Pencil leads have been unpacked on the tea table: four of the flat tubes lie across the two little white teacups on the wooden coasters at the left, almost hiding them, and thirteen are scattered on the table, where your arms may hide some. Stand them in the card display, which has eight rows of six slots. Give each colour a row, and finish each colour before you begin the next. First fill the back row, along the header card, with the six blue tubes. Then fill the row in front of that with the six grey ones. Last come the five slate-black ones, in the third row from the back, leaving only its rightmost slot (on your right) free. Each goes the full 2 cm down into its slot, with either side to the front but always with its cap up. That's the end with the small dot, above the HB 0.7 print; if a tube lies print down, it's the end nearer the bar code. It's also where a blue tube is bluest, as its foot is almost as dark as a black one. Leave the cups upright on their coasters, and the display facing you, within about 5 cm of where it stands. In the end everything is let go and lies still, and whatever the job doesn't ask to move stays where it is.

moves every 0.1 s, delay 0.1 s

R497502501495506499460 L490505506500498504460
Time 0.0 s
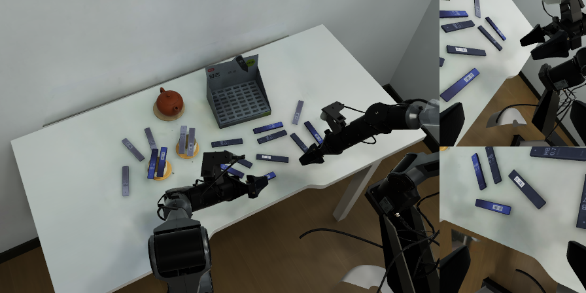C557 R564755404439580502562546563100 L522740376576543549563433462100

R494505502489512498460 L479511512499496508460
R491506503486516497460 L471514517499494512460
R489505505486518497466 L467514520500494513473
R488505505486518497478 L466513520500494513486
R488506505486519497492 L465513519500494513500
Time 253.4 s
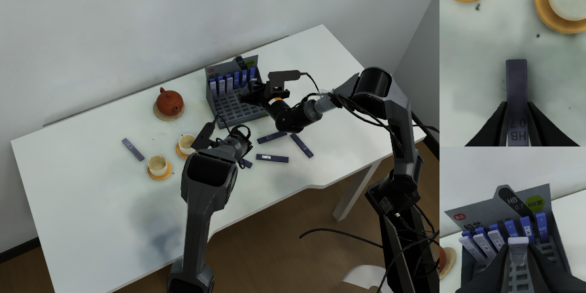C557 R526749466462532587592524531017 L494778401468593514547503588017

R486497518505501502490 L503508506503501498490
R487494514503499503490 L503505505503501498490
R490494513503500504490 L503503504
R491494511502500504490 L502501503
R491495509502500504490 L502500502
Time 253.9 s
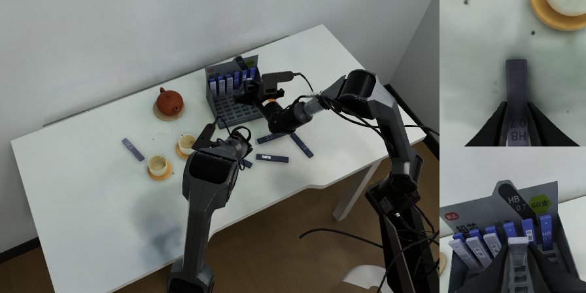C557 R523753470463529588593520532017 L495780402468593516547501588017

R492492509502500504490 L502500502
R493491508502500504490 L502500503501501499515
R493491508502500505490 L502499503501501499515
R493492508502500505490 L501499502501501499511
R493492508502500504490 L501499502
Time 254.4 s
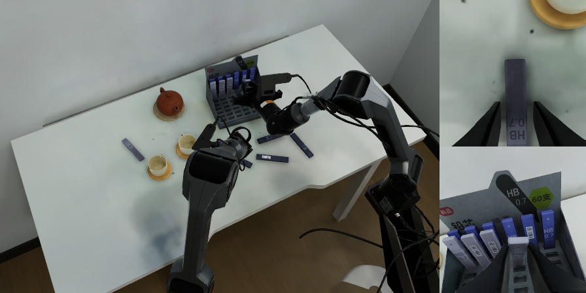C557 R522756472463528588592520532017 L495781402469594517548500588030

R494492506501500503490
R495492505501500503490
R496492504
R495492504500500503490
R496492504
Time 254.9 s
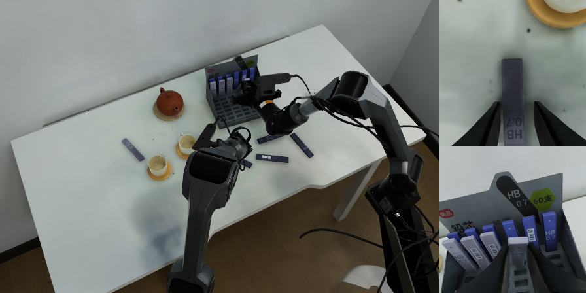C557 R522756472462527589592521533017 L495781403470594518548499588031

R496492504
R496492503
R496493502
R497494501
R499495500
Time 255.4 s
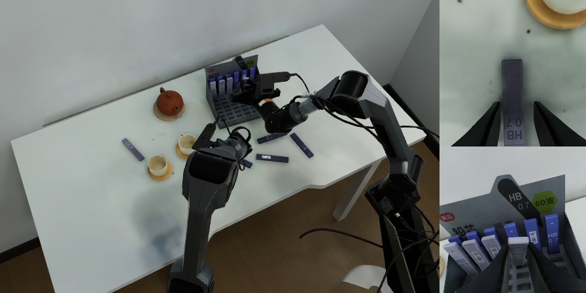C557 R521756473462527589592522533017 L495781403470594518548499588031

R500496500
R500497500
R500497500
R500497500
R500498500
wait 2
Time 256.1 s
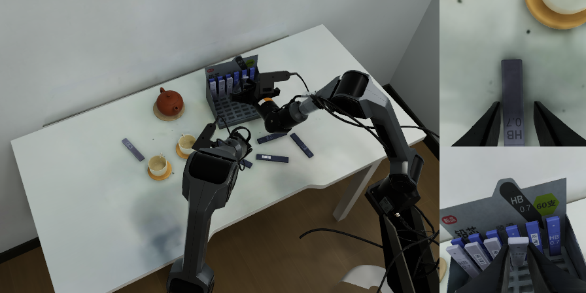C557 R520755473462526589592523533017 L495781403470594518548499588031

hold
R500505502500501499490
R500510504
R500513504
R500516502499501497490
R501514500499500497490
R501510498
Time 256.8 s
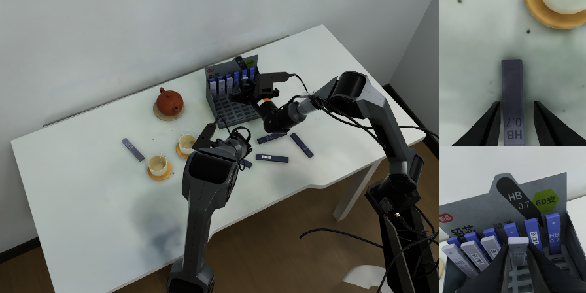C557 R520757474463527589592523532017 L495781403470594518548499588031

R501509497
R501509495499499497490
R502508495499499497490
R504509494499499497490
R505508493499499496490
R505508491499499496490
R506508494499499496490
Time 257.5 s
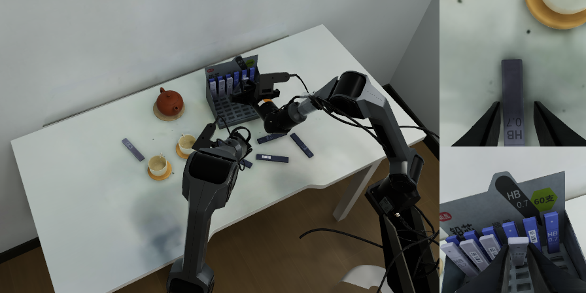C557 R521757474463527589592523532017 L495781403470594518548499588031

R508507497499500496490
R508507499499500497490
R508507501499501497490
R508510500498500495490
R509513499498500494490
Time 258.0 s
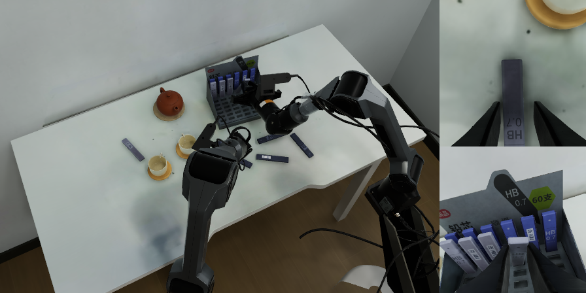C557 R522757473463528589592522532017 L495781403470594518548499588031

R506513499496500492490
R504511499495499491490
R502511499494499491490
R501511500494499491490
R500510500494498492490
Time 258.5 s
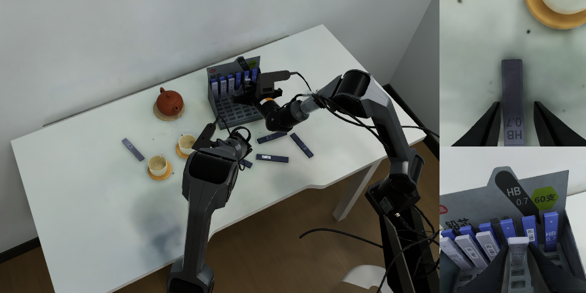C557 R522758473465533587593517532017 L495781403470594518548499588031

R500510500494498492490
R500507501495498494490
R499504503496499495490
R500504502497499497490
R501505501498500498490
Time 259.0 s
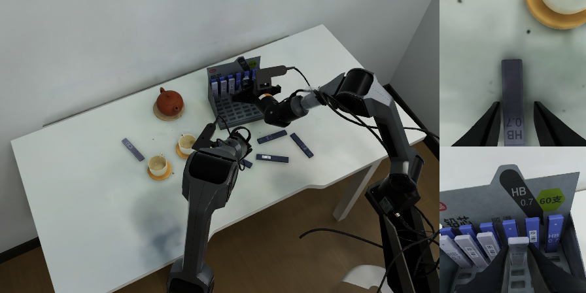C557 R522758474465539585594512532017 L495781403470594518548499588031

R501505500
R501504500
R501504500
R501505500
R501504500
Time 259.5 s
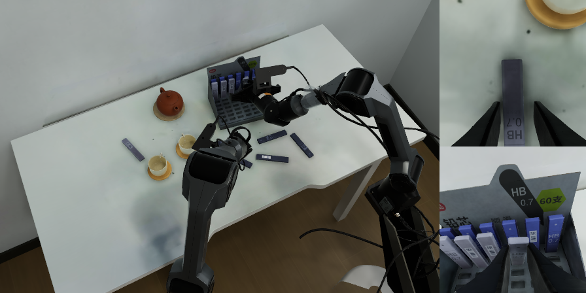C557 R521758474466540585594513532017 L495781403470594518548499588031

R501504500
R501504500
R501503500
R501503500
R501503500
R501503500
R501503500
R501503500
R501502500
R501502500
R501502500
R501502500
R501502500
R501502500
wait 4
R497505503496500495490
R493508506493501491490
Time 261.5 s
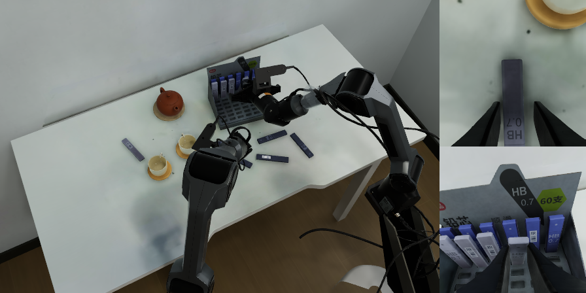C557 R521758474466541585594512532017 L495781403470594518548499588031

R489508507491499489490
R488509506491497490490
R489509504492496492490
R489507501494496494490
R488502500496496496490
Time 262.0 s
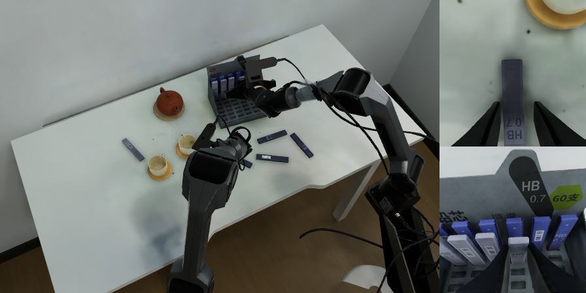C557 R519761478471553580595503532017 L495781403470594518548499588031

R487501500497496497490
R488502499498496499490
R489503498499497500490
R491503497
R492503496
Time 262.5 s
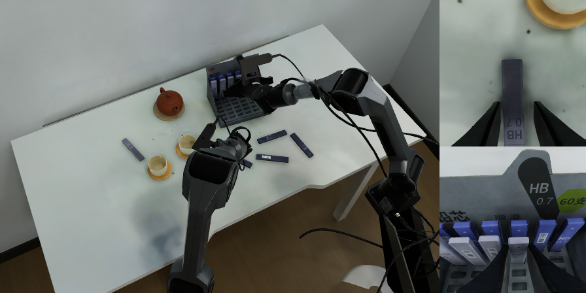C557 R517761479472556578594500534017 L495781403470594518548499588031

R493503495499499501514
R493503495499499501509
R493502494499500501505
R493493496
R494488499
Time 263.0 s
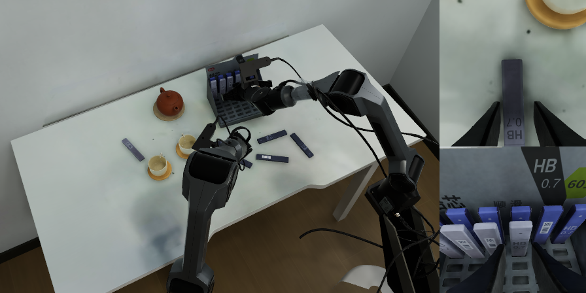C557 R517765478472559576594500534026 L495781403470594518548499588031

R494488499
R496490500
R498492501
R498493500
R499494500
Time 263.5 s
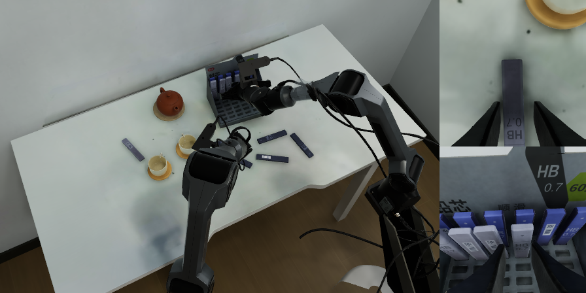C557 R516764478472558577594501534026 L495781403470594518548499588031

R499496500
hold
hold
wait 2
R503497492 L500497500
R506493485 L500495500
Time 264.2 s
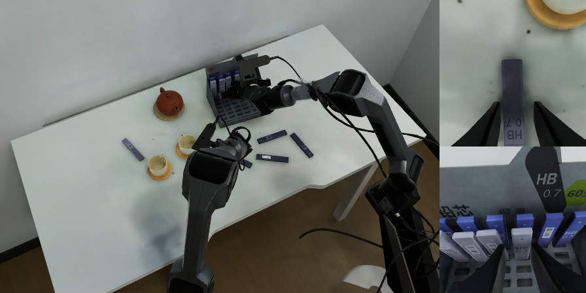C557 R515762478472557577594501534026 L495780403470594518548499588031

R508491478501498498507 L500493500
R510492477502496495507 L500491499
R508497482505490491500 L500490499
R505500488508486488500 L500489500
R501502490509483486500 L499489501
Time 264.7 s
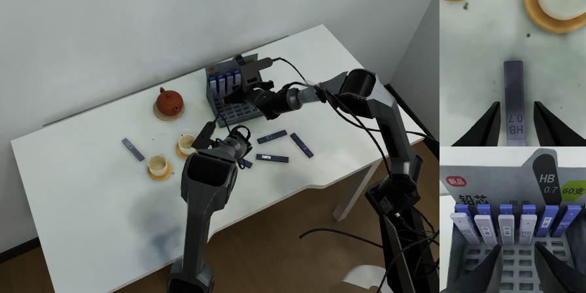C557 R516757470468555577591496541031 L495778402470594518549499587031

R498504489509481485500 L497489503499501499500
R496505486509480485500 L492489505498502499500
R494506485509479485500 L488489506497503499500
R494507484509479486500 L485488506498503499500
R493507483509480486500 L484488505498503499500
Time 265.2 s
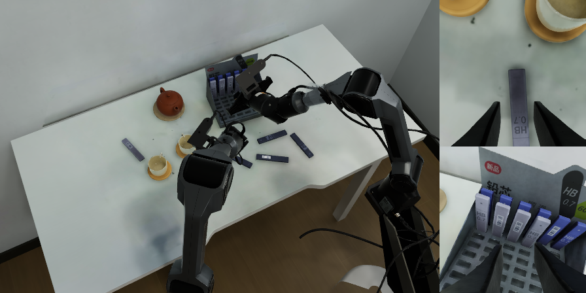C557 R515757466458551575575473560031 L492774403471594516551501586031

R494507482509480486500 L484487505499503499500
R494507482508480486500 L484487506499503499500
R494508482508480486500 L484486506499502499500
R494509482509480486500 L484486507499502498500
R495509482509480486500 L484486507499502498500
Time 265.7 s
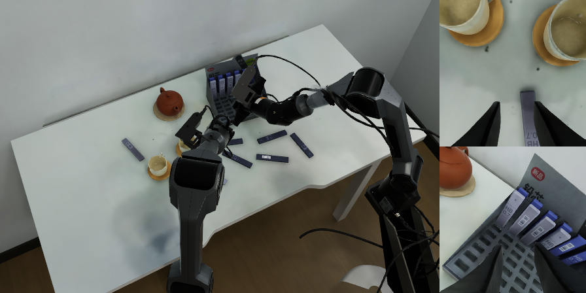C557 R511757460447550569550454573031 L484770404472595514554503584031

R496510481509480485500 L484487507499503499500
R496510481509480486500 L484488507500503499500
R496510481509480486500 L483488508500503499500
R497510480509479486500 L483489509500503499500
R497511480509480486500 L483490510500503499500
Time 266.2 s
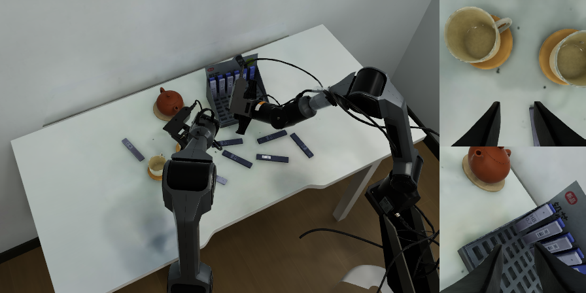C557 R508758453437551559520437575031 L476766405473595513557504582031

R499511481509480486500 L484491511500503499500
R499512481509481486500 L483491511500503498500
R500512481509480486500 L483493511500503498500
R500512481509481487500 L483495511499503498500
R501512481509480487500 L483498511
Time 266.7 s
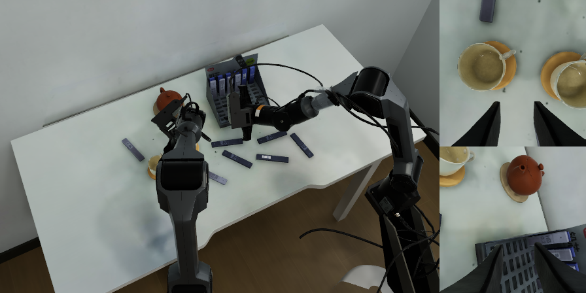C557 R505760445430554548488426566031 L469762409475596515561504579031

R501512481510481487500 L483499511499503499500
R502512481510481486500 L482500510499503499500
R502513481510481486500 L482500511499503498500
R502513480509481486500 L482500511499503498500
R501512479510481487500 L483500511500503498500
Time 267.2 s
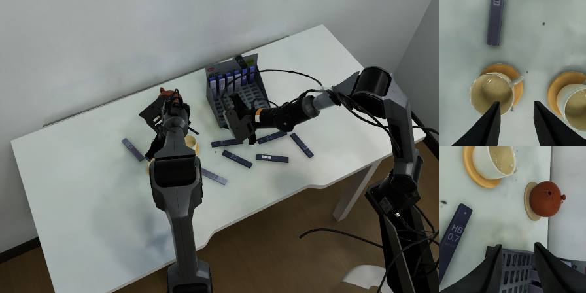C557 R503762438428559536460421547031 L461761412477596514564504577031

R501511480510481487500 L482500510500503498500
R500510481511481487500 L482500510500503498500
R500509481511481488500 L482501510500503498500
R500509481511481488500 L482501510500503499500
R500509481512482488500 L482503510500504498500
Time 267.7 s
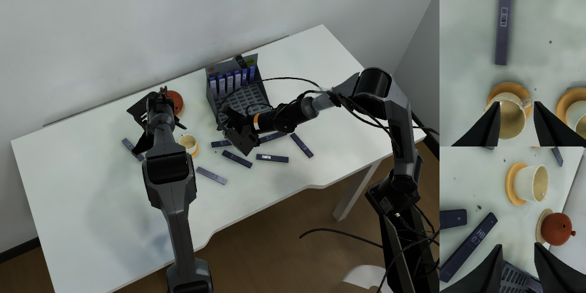C557 R502764430429566525437425520031 L453761414479597514567504574031

R500509481512482488500 L481504510500504498500
R501509481512483488500 L483506509500504498500
R502510481512483488500 L485508509500503498500
R502510481513483488500 L487510508500503498500
R502510481513483488500 L488511508500503497500
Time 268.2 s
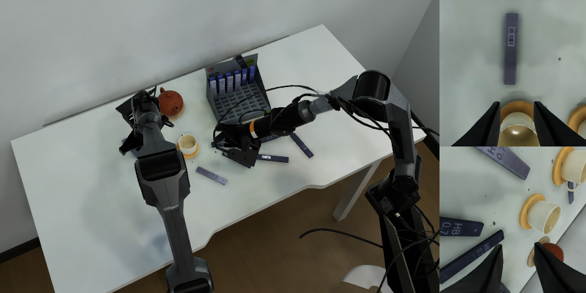C557 R501767421433572519426434489031 L445763417482597514570503571031

R502510481513483488500 L490512508500503497500
R503510481514483488500 L491511508500503497500
R504510480514483488500 L492511507501503498500
R505510480515483488500 L493511507501503498500
R505510481516484488500 L495511507501502498500
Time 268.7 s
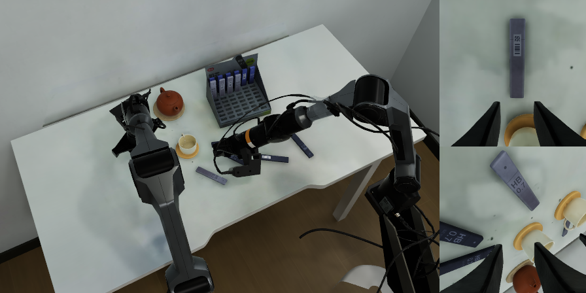C557 R501768412438577516425449457031 L441768417486598512573502568031

R505509482516485489500 L496510509502502498500
R505509484516486489500 L497509509502502499500
R505509485516486490500 L498509509503501499500
R506510486517486490500 L498509509503501500500
R506511487517485490500 L499509509
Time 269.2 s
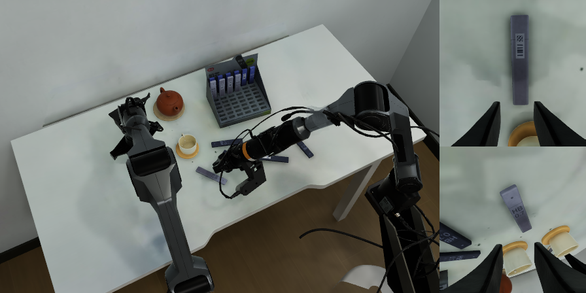C557 R501768403443580519435470430031 L440772417488599511575501566031

R506511490518486490500 L499509507
R506512493518486490500 L500509506
R506516498516489491500 L500509505
R506520501513492492500 L500509504
R506520504509495493500 L500508504
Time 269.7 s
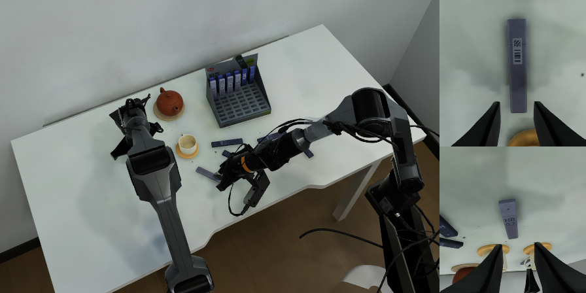C557 R501769397445580524450492414031 L439774418488598513575501566031

R506519505505498495500 L500507504
R506518505503501497500 L500506504
R506518505502502497500 L500506504
R506520505501502497500 L500506504
R508519505501502496500 L500506504
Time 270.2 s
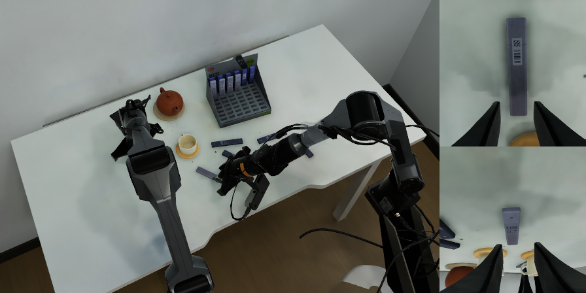C557 R500772397445579527454498411031 L439775419488598513575501566031

R508516504500502497500 L500505503
R508514504500502497500 L500505503
R508513504500502497500 L500504503
R509514504500501496500 L500503504
R509514504500501496500 L500503503
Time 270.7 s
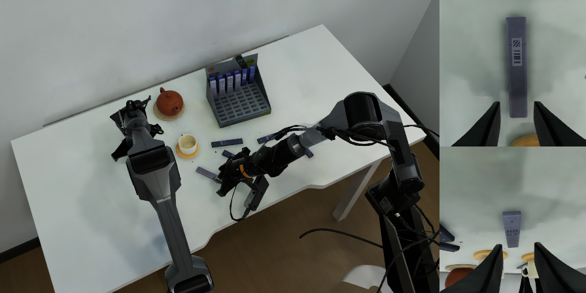C557 R500774398445579527454498411031 L439776419488598513575501566031

R508512503500501497500 L500502502
R505507502
R502503502
hold
hold
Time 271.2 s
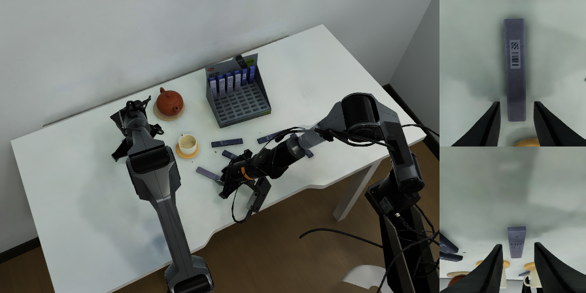C557 R502777398448581527453499412031 L439777419488598514575500566031

hold
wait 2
R499503500 L500503501
R499506501 L500506501
R498508501501501500500 L500508501500500499500
R498507501 L500508500
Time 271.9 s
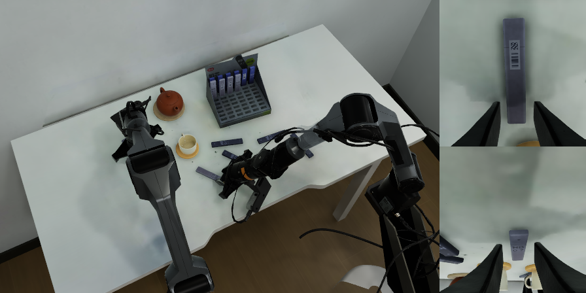C557 R502778398448581527453500412031 L439778419488598514575500566031

R498506500 L500508500
R497504501 L500508500
R498502501 L500506499
R499502501 L500504499
R499502500
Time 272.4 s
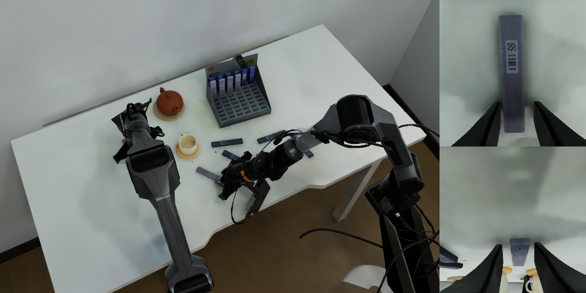C557 R502780398448581528453500412031 L440781420489598514575499566031

R499502500
R499502500
R500502500
R500502500500500499478 L500500499499500500479
R500502500500500499478 L500500499500500500479
R500502500500500499488 L500500499500500500489
